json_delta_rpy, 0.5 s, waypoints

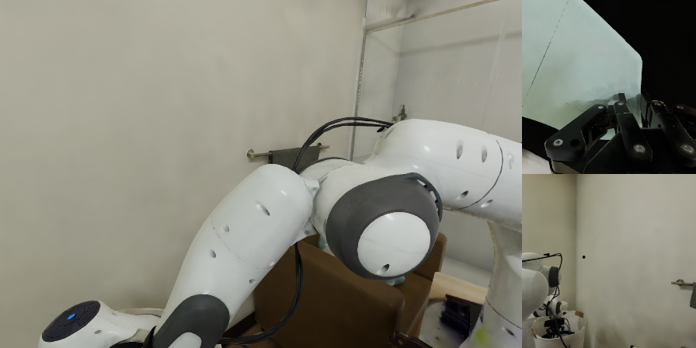R 518 501 -170, 1 0 -100, -72 69 -1, 22. Camera 131 530 458, 64 -73 -24, -75 -66 1

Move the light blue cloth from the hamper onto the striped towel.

{"arm": {"position": {"x": -3.5, "y": -0.9, "z": -0.8}, "rotation": {"roll": -0.1, "pitch": 0.5, "yaw": 0.1}, "grip": 0.00}}
